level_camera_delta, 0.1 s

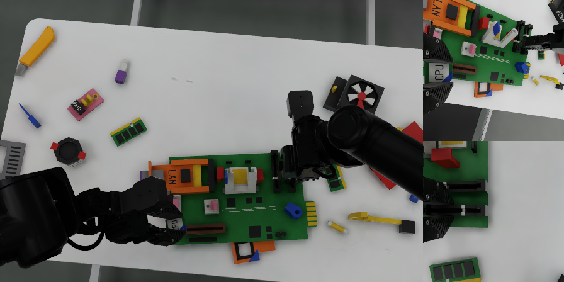R 180 1130 278, 0 100 0, 100 0 4, 15. L -71 1021 156, 59 81 3, 18 -10 -98, 28. Camera 1158, 0 95 31, 100 0 0

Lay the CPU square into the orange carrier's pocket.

R495499512500499500485 L500500500500500500489
